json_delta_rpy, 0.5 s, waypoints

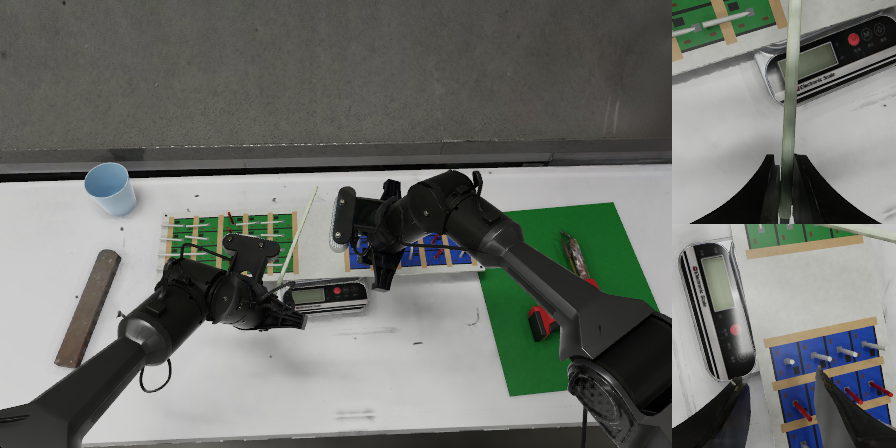R 359 -14 138, 20 32 -93, 98 -12 17, 36. L 261 134 112, 23 -22 -95, -32 -94 14, 6. Camera -22 42 871, 50 -1 -87, -1 -100 1

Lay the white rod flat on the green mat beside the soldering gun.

{"right": {"position": {"x": -48.1, "y": -50.4, "z": 31.6}, "rotation": {"roll": 2.4, "pitch": -4.9, "yaw": -0.4}}, "left": {"position": {"x": 6.4, "y": -7.8, "z": 13.5}, "rotation": {"roll": 5.3, "pitch": -6.3, "yaw": -15.4}, "grip": 0.00}}
